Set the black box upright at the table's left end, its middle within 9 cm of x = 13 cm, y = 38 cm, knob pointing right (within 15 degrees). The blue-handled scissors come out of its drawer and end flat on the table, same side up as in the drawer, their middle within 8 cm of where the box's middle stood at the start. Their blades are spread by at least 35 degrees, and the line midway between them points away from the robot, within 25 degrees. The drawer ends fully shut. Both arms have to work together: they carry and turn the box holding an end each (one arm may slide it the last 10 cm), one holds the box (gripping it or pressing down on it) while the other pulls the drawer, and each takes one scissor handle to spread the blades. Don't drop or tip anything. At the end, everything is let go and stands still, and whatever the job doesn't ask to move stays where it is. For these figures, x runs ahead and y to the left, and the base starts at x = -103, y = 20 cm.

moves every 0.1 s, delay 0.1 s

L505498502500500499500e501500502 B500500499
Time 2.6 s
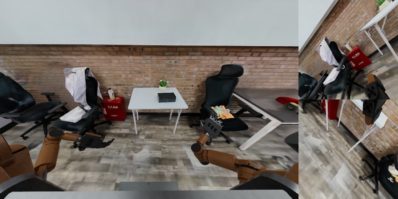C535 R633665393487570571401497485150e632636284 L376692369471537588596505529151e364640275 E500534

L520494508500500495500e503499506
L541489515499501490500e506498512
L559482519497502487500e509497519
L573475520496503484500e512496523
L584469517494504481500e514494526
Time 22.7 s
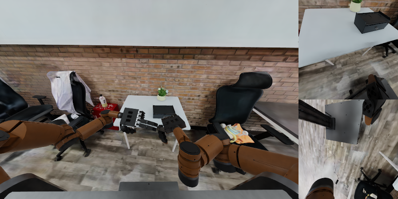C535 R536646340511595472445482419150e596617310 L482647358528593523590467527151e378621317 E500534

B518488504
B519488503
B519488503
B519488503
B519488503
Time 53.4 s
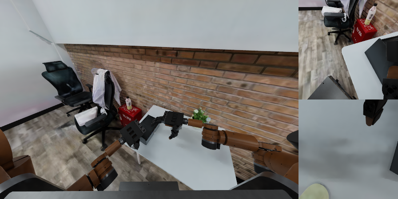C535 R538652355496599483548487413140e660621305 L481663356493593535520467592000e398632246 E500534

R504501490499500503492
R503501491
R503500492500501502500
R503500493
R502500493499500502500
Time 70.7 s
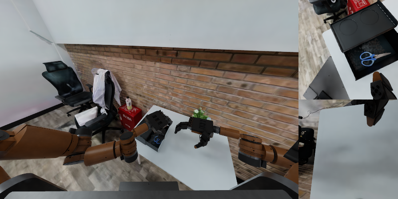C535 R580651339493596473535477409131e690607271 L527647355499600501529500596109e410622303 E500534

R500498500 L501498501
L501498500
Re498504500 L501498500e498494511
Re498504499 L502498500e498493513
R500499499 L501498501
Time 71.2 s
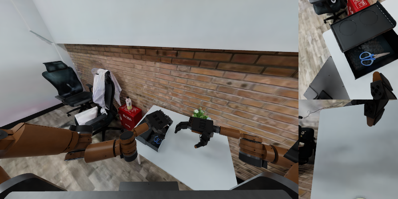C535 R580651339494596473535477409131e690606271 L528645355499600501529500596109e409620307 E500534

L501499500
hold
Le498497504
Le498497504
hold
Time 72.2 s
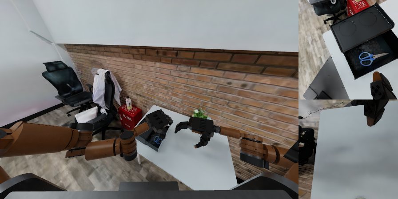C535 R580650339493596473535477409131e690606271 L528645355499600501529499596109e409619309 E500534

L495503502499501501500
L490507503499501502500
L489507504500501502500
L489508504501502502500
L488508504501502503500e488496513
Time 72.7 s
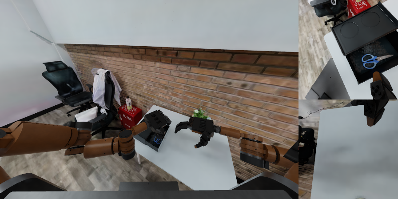C535 R580650339493596473535477409131e690606271 L524648357496600501531500595109e405618312 E500534

L488508504500501503500e489495514
L489507505500501502500
L489507504500502502500
L491509504501502502500
L492511503501501502500
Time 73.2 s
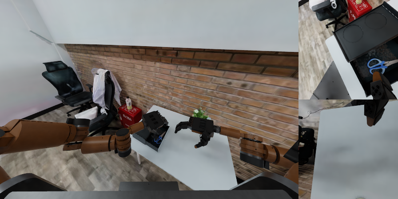C535 R580650339493596473535477409131e690606271 L519651358492600501533502594109e400617317 E500534

L492512503
L492512503500501502500
L491512503
L492511503500501502500
L496513502
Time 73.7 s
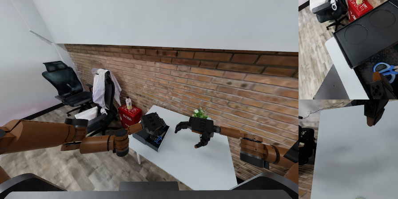C535 R580650339493596473535477409131e690606271 L514658360488599502535503594109e397619316 E500534

L499513500
L499513499
L500512500
L500510500
L500509500
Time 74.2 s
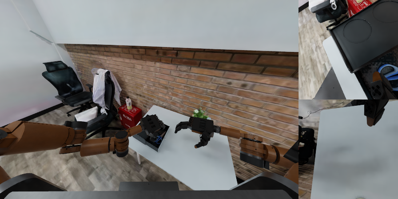C535 R580650339493596473535477409131e690606271 L514664360488599502535503594110e396621313 E500534

L500509500
L499508500
L499507500
L500506500
L500506500
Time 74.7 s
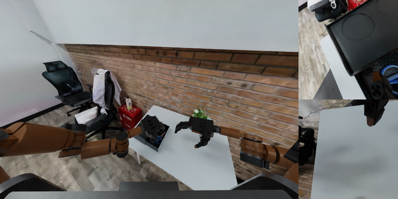C535 R580650339493596473535477409131e690606271 L514668360488599502535503594110e397623310 E500534

L500505500
L500505500
L500504500
L500504500
L500504500
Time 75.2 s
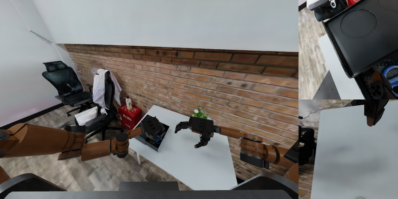C535 R580650339493596473535477409131e690606271 L514670360488599502535503594110e397624308 E500534

L500503500e499499502
Le499498504
L500502500
L500503500
L500503500
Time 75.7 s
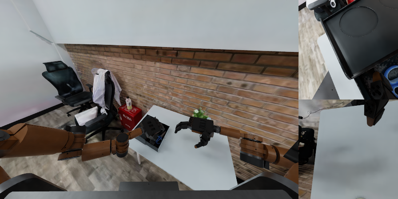C535 R580650339493596473535477409131e690606271 L514671360488599502535503594110e397625308 E500534

L500502500
L500502500
L500503500
L500503500
L500503500
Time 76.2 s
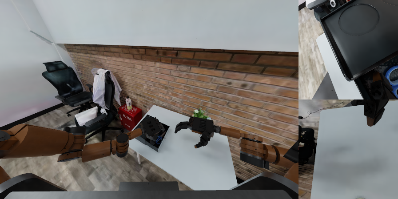C535 R580650339493596473535477409131e690606271 L514673360488599502535503594110e398625307 E500534

L500502500
L500503500e499499503
Le499498504
hold
hold
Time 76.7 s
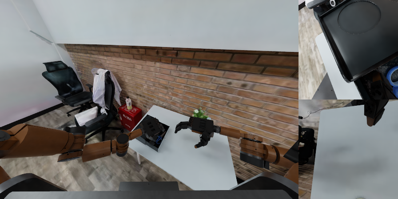C535 R580650339493596473535477409131e690606271 L514674360488599502535503594110e398625307 E500534

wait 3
L500502500
L500503500
L500503500
L500503500
L500503500
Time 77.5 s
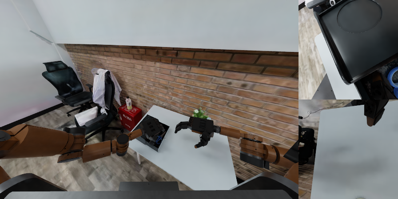C535 R580650339493596473535477409131e690606271 L514674360488599502535503594110e398625306 E500534

L500500500
L500500500
hold
hold
hold
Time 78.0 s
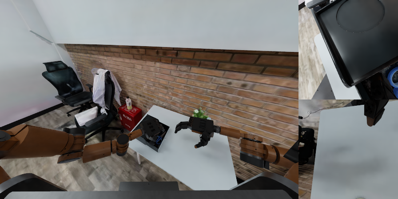C535 R580650339493596473535477409131e690606271 L514675360488599502535503594110e398626306 E500534

hold
L501499499501501499494
L503498499502503499494
L502499500501503499494
L501499500501502499494
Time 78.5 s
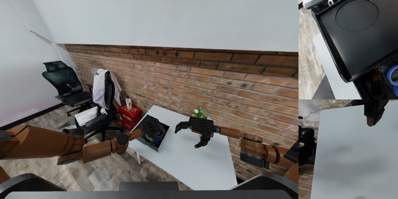C535 R580650339493596473535477409131e690606271 L515674360490599503538501592098e397626306 E500534

L500500501
L501501501502502500494
L502501500502503499494e491485528
L500501503503504499494e491482530
L501501503503504500494
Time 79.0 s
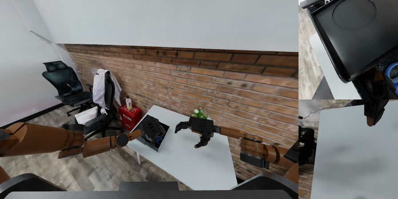C535 R580650339493596473535477409131e690606271 L516674359493600505542499591084e395622313 E500534

L500501504503503500493
L501500501502503499495
L500501502503503500493
L501502501502503499493
L501501501501503499495
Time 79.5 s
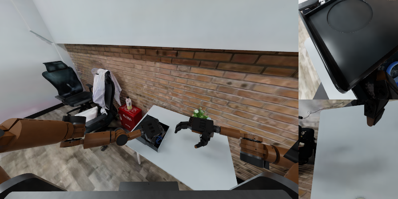C535 R580650339493596473535477409131e690606271 L517675359495600508547495588069e394615321 E500534

hold
L500500501501501500494
L500501500501500500495
hold
hold
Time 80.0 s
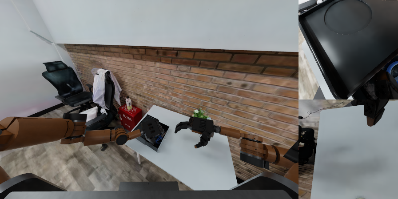C535 R580650339493596473535477409131e690606271 L516675360495599510548494587059e394613324 E500534

hold
hold
hold
L499501500500501499505
L498501500501503499505
L498500502
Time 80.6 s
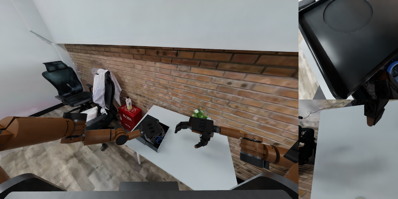C535 R580650339493596473535477409131e690606271 L516675360496599510550493586064e394611325 E500534

L499500502500502500500
L499500501499503499500
L499500503500504500500
L499500503501503501500
L500500503501503500500
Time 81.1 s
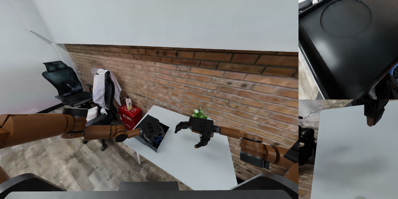C535 R580650339493596473535477409131e690606271 L516675361496599511554493584064e395605329 E500534

L500501502499504500500e508481511
L500500502500503500500e508482509
L501499502501502500495
L501500501500501500495
hold
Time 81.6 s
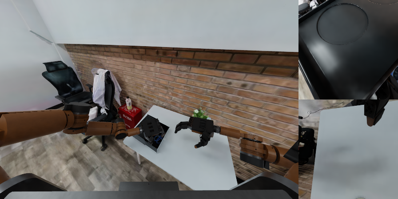C535 R580650339493596473535477409131e690606271 L516675361497599511557493582058e397599332 E500534

L500500501500500500495
L500500500500500500494
Le504494502
Le504494503
hold
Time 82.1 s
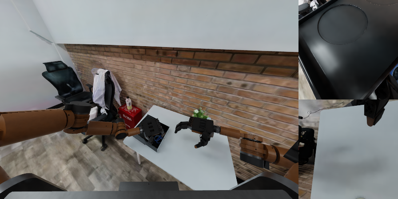C535 R580650339493596473535477409131e690606271 L516675361497599511557493582053e398599333 E500534

hold
hold
hold
hold
hold
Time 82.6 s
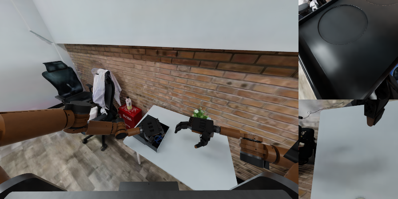C535 R580650339493596473535477409131e690606271 L516675362497599511557493582053e398598333 E500534

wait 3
L500500500
hold
L500500500500500500495
L500500500500500500495e503495502
L500500501e503495502
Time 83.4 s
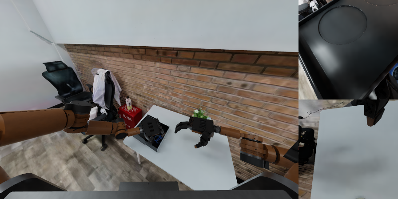C535 R580650339493596473535477409131e690606271 L516675362497599510557493582047e398598333 E500534

L501499500
hold
L500499500
L499496501
L500494501
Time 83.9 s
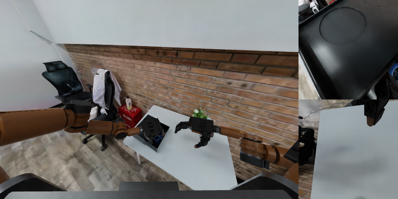C535 R580650339493596473535477409131e690606271 L516674361497599511557493582048e398597334 E500534

L500491500
L500488500
L500493501
hold
hold
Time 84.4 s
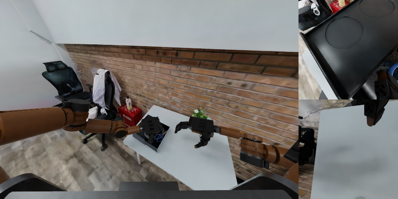C535 R580650339493596473535477409131e690606271 L517670362497599511557493582048e397596335 E500534

hold
hold
hold
hold
hold
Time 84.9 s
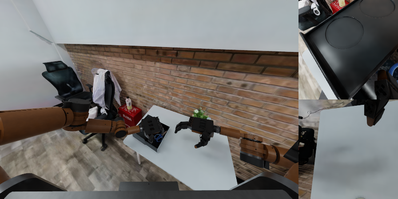C535 R580650339493596473535477409131e690606271 L516670362497599511557493582048e396595335 E500534

L498491501
L497482501
L496475502
L495471502499498500500
L488470503499493500500
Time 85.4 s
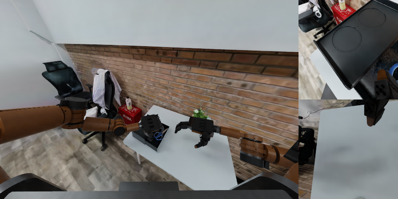C535 R580650339493596473535477409131e690606271 L515659363496599512557493582048e391595336 E500534

L482473501498489499500
L486485499497492499500e487510496
L492498498498497500500e494506498
L498501499
L500500500
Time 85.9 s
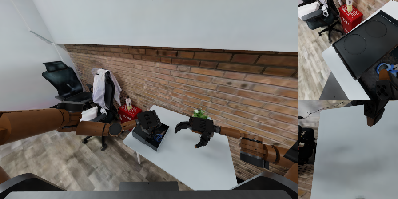C535 R580650339493596473535477409131e690606271 L510652363496599510548493587047e385600335 E500534

hold
hold
hold
L503505501499498501519
L506511502498497502519
L506509500498498502506
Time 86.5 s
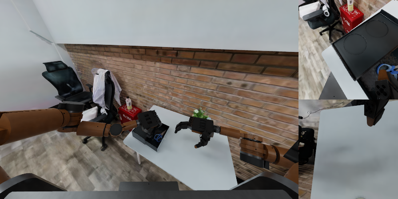C535 R580650339493596473535477409131e690606271 L512655364494599509546495588066e388600334 E500534

L505508500498497502520
L507510501498496502521
L506508500499498502507
L505509500499498502519
L506511501498497502520e511508492
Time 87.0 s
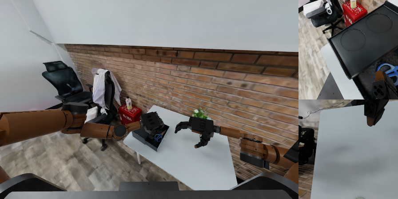C535 R580650339493596473535477409131e690606271 L514659364490599506542499591099e394601332 E500534

L505509500498497501507e510508492
L503509499
L502510500
L501510500
L500509500500499501500
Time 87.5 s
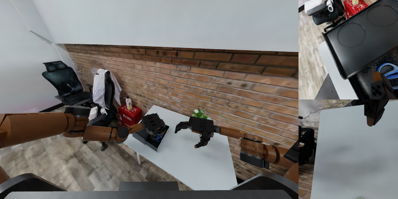C535 R580650339493596473535477409131e690606271 L516664364489599504539501592106e397604329 E500534

L500508500
L501507500
L500505500
L500504500
L500505500
